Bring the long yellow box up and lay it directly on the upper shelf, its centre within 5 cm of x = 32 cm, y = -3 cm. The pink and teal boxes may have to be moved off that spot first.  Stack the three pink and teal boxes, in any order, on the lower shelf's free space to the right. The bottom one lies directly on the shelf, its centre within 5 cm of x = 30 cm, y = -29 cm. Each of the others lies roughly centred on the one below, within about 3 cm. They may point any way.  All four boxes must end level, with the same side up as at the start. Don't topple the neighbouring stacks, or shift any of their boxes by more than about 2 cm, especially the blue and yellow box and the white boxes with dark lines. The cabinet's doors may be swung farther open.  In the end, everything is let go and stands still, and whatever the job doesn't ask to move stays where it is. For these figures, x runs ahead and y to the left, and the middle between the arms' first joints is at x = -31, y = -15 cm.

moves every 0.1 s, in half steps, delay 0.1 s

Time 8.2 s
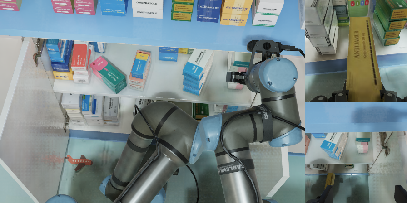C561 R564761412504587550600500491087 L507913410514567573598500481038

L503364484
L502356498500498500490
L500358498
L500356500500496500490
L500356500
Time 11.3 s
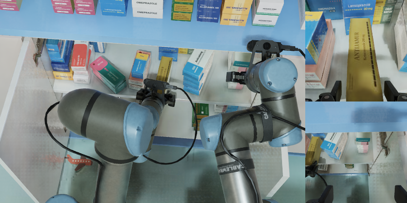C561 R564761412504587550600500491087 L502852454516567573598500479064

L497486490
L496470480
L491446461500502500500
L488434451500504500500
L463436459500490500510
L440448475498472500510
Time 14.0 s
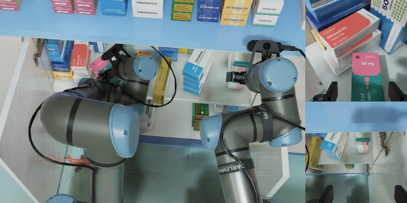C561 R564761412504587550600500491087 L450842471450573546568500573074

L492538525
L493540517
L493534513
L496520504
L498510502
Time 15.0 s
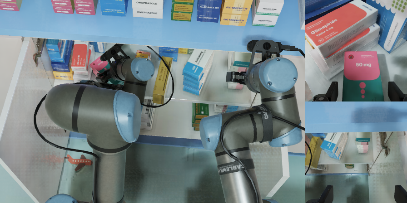C561 R564761412504587550600500491087 L449850476451573548570500572066

L500498500500500500460
L500498498500500500460
L500498500500500500460
L502488498500500500460
L504478498
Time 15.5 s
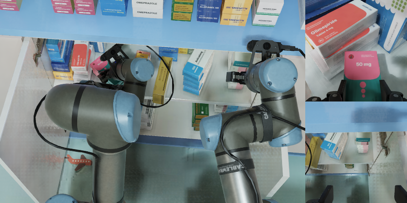C561 R564761412504587550600500491087 L449850476451573548570500572050

L506468500
L506468500
L504478500
L502490500
hold
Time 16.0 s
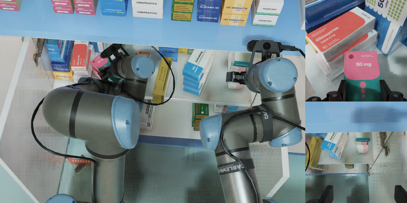C561 R564761412504587550600500491087 L450845475451573547570500571050

hold
L510484497500504500490
L519470492500508500490
L531460463500520500490
L537462435500530500490
L531484393500538500490
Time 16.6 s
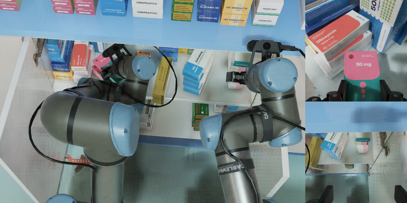C561 R564761412504587550600500491087 L453840471455573551575500566050

L524506370500542500490
L518528352500544500490
L520528356500544500490
L534554375500546500490
L548574394500550500490
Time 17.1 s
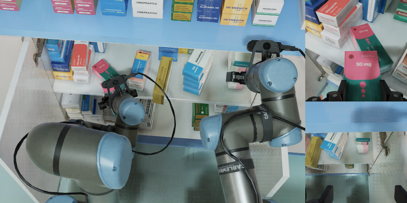C561 R564761412504587550600500491087 L459843441475573563593500537050

L567606434500548500490
L575620462500546500490
L581630487498542500490
L580630492498542500490
L582628495500542500490
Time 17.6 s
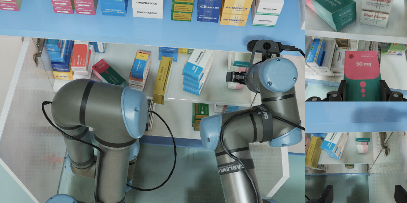C561 R564761412504587550600500491087 L475868430500573568600500500050

L580630496500542500490
L580630502500540502490
L581630507500536502490
L580628524500530500490
L575624536500526500490
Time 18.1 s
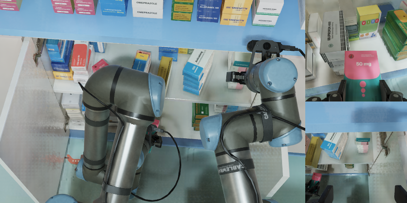C561 R564761412504587550600500491087 L494898431521573565595500470050

L571618558500518500490
L568612569500512500490
L563606585
L560602591
L558600596
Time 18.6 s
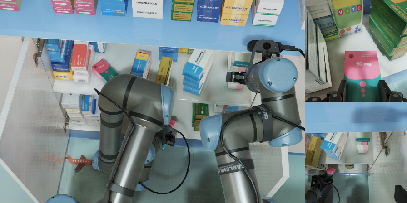C561 R564761412504587550600500491087 L510924446528573563591500459050

L558598596
L553592590498502500490
L547584582498504500490
L535570563500506500490
L528558550500506500490
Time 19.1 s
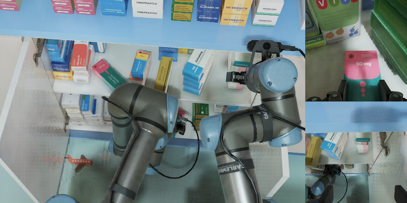C561 R564761412504587550600500491087 L522945467529573562591500458050

L516544525
L507536511
L500522500
L500510500
hold
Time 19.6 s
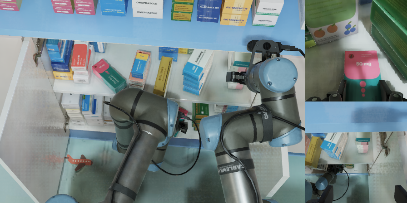C561 R564761412504587550600500491087 L525953472530573561590500456050

hold
L498502498500500502519
L498502498500500502519
L500500498500500500519
L502500498500502500512
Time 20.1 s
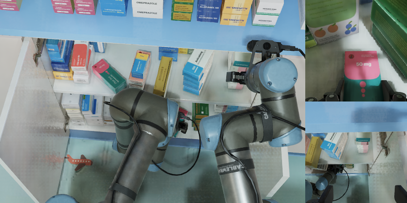C561 R564761412504587550600500491087 L524953472530573561590500456062

hold
hold
hold
hold
L496484496
L493464493500498500500
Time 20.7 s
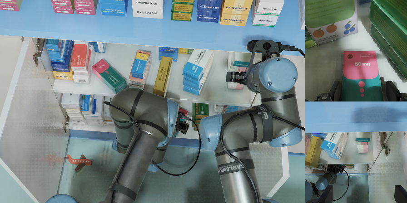C561 R564761412504587550600500491087 L525953472530573561589500455068

L491434485
L488418481500494498500
L479410464500492498506
L470410450502490500506
L451416420502488500506
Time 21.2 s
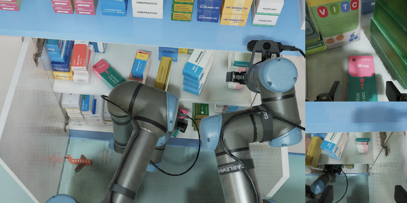C561 R564761412504587550600500491087 L521938466528573562591500459071

L440424401502484500500
L429424393500478500500
L428418400500476500500
L423402418498472500500
L422394432498470500500
